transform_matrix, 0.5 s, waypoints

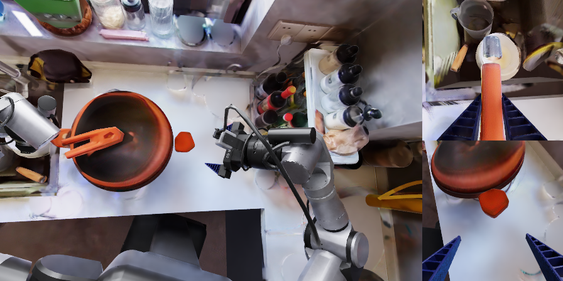R 379 7 235, -8 64 -76, 100 1 -10, 103. L 236 564 107, -15 46 -88, 96 29 -1, 31. Camera 272 107 910, 19 -13 -97, 32 -93 18
right matrix: 0.058 0.995 -0.080 0.379 0.768 0.007 0.641 0.007 0.638 -0.099 -0.764 0.235; gripper: 0.103
left matrix: -0.254 0.956 -0.147 0.236 0.839 0.293 0.459 0.564 0.482 -0.007 -0.876 0.107; gripper: 0.031

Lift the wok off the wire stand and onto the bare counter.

right matrix: -0.259 0.958 -0.126 0.382 0.870 0.288 0.400 0.067 0.419 -0.006 -0.908 0.211
left matrix: -0.253 0.956 -0.147 0.236 0.839 0.292 0.459 0.564 0.482 -0.008 -0.876 0.107; gripper: 0.000
